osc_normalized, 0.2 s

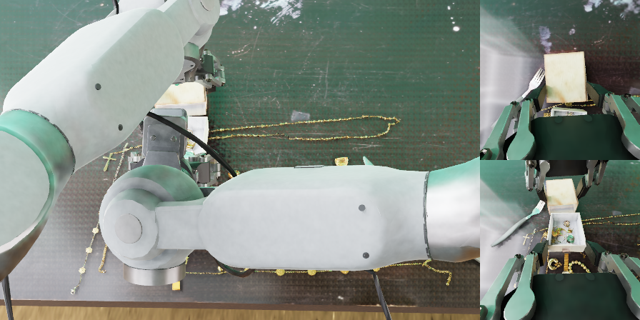R 641 90 48, 65 -9 -76, -13 -99 1, 64. L 756 82 38, 34 0 -94, -1 -100 0, 69. Camera 106 69 885, 53 -6 -85, -11 -99 0

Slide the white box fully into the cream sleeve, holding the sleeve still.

[0.039, 0.005, 0.001, 0.000, 0.000, 0.000, -0.15, 0.000, 0.000, 0.000, 0.000, 0.000, 0.000, -0.09]
